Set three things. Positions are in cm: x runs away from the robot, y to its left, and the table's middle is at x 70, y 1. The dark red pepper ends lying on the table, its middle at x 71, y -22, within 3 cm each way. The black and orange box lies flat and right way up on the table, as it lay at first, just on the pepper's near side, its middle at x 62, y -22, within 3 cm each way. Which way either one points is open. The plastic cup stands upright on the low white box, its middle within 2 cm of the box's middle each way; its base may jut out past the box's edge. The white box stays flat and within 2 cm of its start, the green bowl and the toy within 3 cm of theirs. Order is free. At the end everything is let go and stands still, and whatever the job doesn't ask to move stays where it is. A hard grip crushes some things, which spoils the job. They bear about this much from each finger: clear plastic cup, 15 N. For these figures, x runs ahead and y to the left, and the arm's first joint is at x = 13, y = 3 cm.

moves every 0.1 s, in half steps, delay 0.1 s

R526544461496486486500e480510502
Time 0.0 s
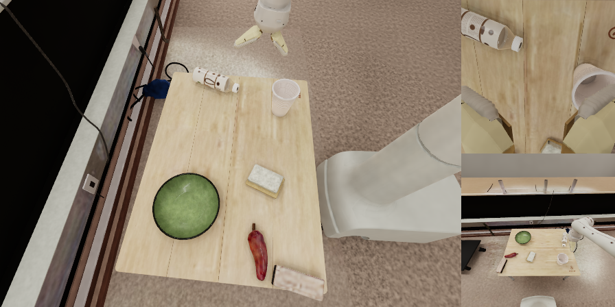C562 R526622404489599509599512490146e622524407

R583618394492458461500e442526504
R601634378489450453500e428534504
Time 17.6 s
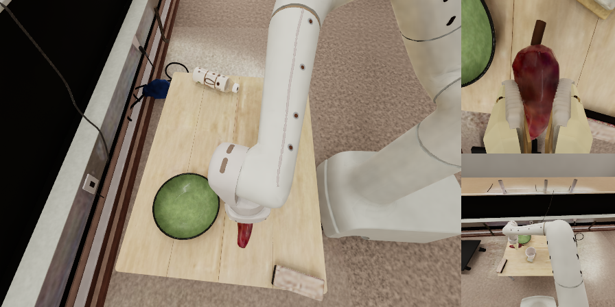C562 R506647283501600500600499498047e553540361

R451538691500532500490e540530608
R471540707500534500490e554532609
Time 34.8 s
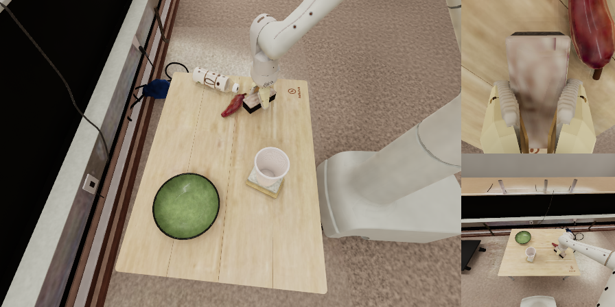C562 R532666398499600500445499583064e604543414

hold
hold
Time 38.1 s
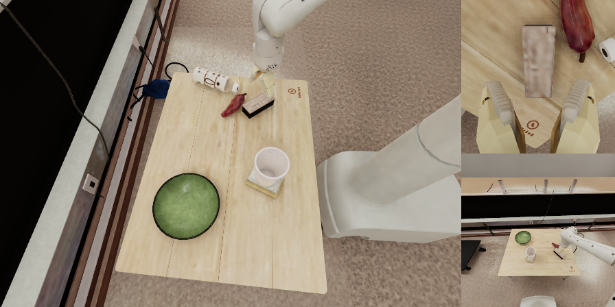C562 R532648398499600500445499583084e610534411

R502496500
hold
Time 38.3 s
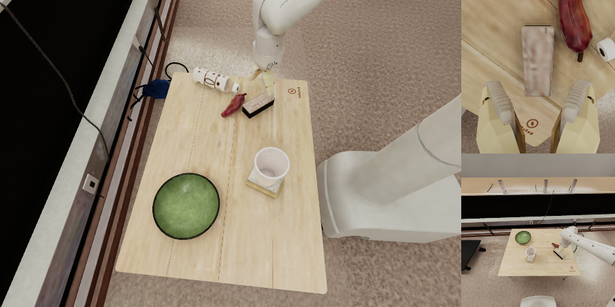C562 R532647398499600500445499583084e610534411

hold
hold
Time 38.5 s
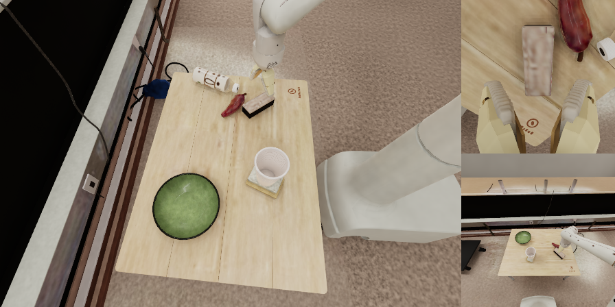C562 R532647398499600500445499583084e611534411

hold
hold
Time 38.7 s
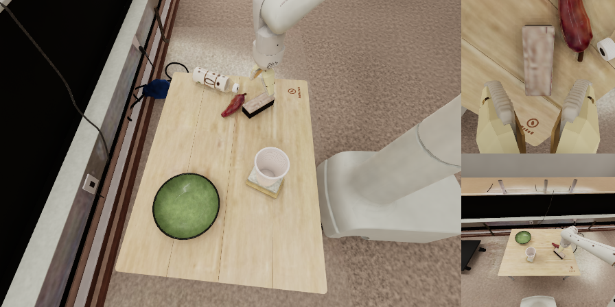C562 R532647398499600500445499583084e611534411

hold
hold
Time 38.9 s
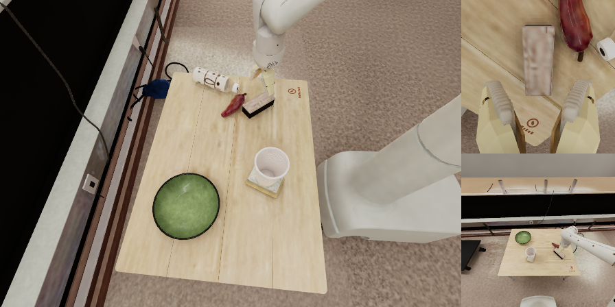C562 R532647398499600500445499583084e611534411

hold
hold
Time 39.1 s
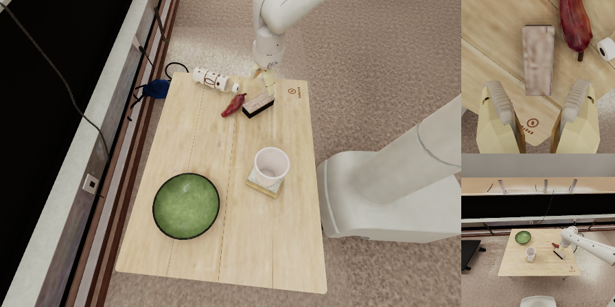C562 R532647398499600500445499583084e611534411

hold
hold
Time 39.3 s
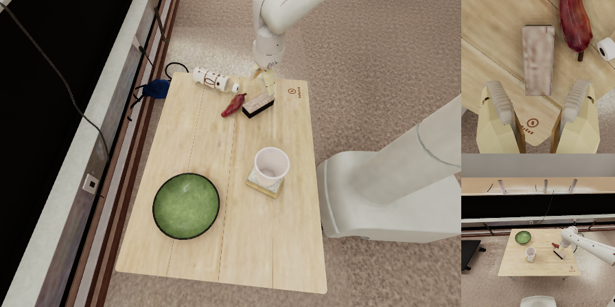C562 R532647398499600500445499583084e611534411

hold
hold
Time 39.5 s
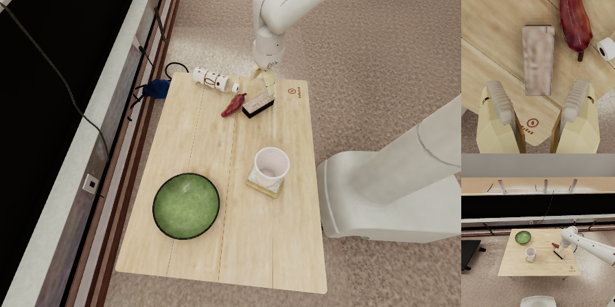C562 R532647398499600500445499583084e611534411

done
